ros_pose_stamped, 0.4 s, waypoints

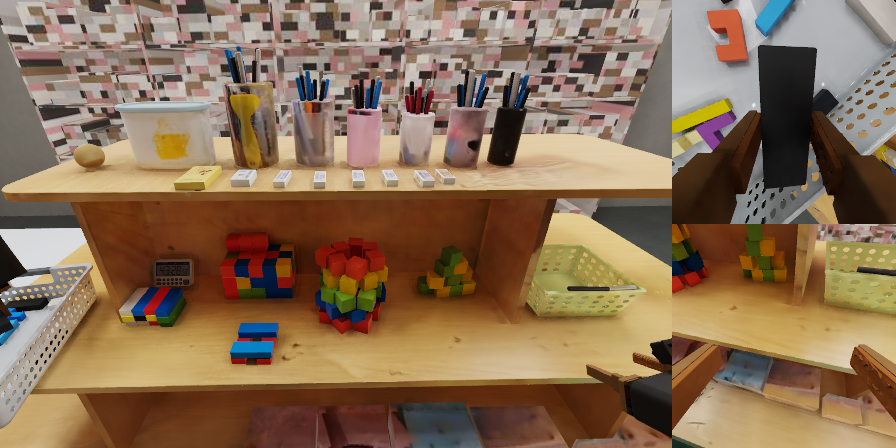R 437 -376 111, 85 23 -47, 26 -96 0, 72. L 524 585 107, 18 5 -98, 83 -54 13, 24. Base. Camera 132 -3 482, 89 3 -46, 2 -100 -1
right_pose: {position: {x: 0.4367, y: -0.3757, z: 0.1105}, orientation: {x: -0.850, y: -0.113, z: -0.510, w: 0.070}}
right_gripper: {position: 0.0720}
left_pose: {position: {x: 0.5236, y: 0.5852, z: 0.1066}, orientation: {x: 0.873, y: 0.478, z: 0.093, w: 0.022}}
left_gripper: {position: 0.0239}
base: {forward: 0.0000, left: 0.0000, turn_left: 0.000}

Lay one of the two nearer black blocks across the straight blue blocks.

right_pose: {position: {x: 0.4367, y: -0.3756, z: 0.1110}, orientation: {x: -0.849, y: -0.113, z: -0.511, w: 0.070}}
left_pose: {position: {x: 0.4451, y: 0.5233, z: 0.1166}, orientation: {x: 0.922, y: 0.375, z: 0.089, w: 0.038}}
left_gripper: {position: 0.0188}
base: {forward: 0.0000, left: 0.0000, turn_left: 0.003}
